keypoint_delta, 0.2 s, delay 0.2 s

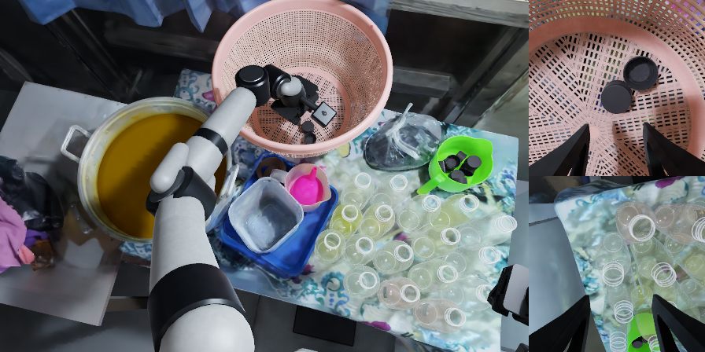R 316 645 -11, -5 100 -6, -89 -2 45, 48. L 10 841 430, 21 98 -5, -65 10 -75, 43. Camera 919, -10 95 31, 99 10 0

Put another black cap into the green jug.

R500500500504500498495500502 L502510499491503488514497515
